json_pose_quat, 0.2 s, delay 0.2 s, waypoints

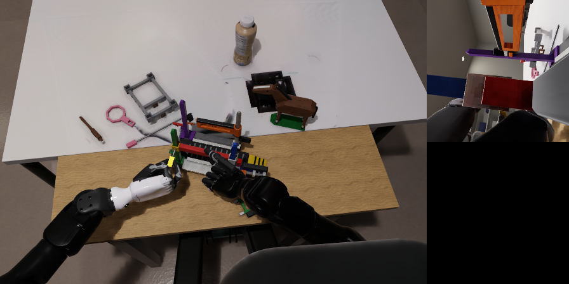R 465 57 116, 76 64 14, 14 5 -99, 22, tips -1 94 170, -1 138 178, -14 100 120, -32 100 120, -50 102 118. L 449 147 109, 89 -38 -23, -39 -92 3, 10, tips -1 106 161, -4 137 172, 7 102 116, 26 106 115, 44 111 111. Camera 117 64 872, 44 -3 -90, -8 -100 0
{"right": {"position": [0.465, 0.057, 0.116], "rotation": [0.676, -0.601, 0.262, -0.337], "gripper": 0.022, "thumb": [-0.001, 0.094, 0.170], "index": [-0.001, 0.138, 0.178], "middle": [-0.014, 0.100, 0.120], "ring": [-0.032, 0.100, 0.120], "little": [-0.050, 0.102, 0.118]}, "left": {"position": [0.449, 0.147, 0.109], "rotation": [0.132, 0.772, -0.148, 0.604], "gripper": 0.010, "thumb": [-0.001, 0.106, 0.161], "index": [-0.004, 0.137, 0.172], "middle": [0.007, 0.102, 0.116], "ring": [0.026, 0.106, 0.115], "little": [0.044, 0.111, 0.111]}}

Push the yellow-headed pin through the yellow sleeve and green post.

{"right": {"position": [0.465, 0.058, 0.117], "rotation": [0.677, -0.600, 0.262, -0.336], "gripper": 0.000, "thumb": [-0.001, 0.093, 0.171], "index": [-0.001, 0.137, 0.178], "ring": [-0.032, 0.100, 0.119]}, "left": {"position": [0.452, 0.146, 0.109], "rotation": [0.134, 0.771, -0.150, 0.604], "gripper": 0.000, "thumb": [-0.001, 0.105, 0.161]}}
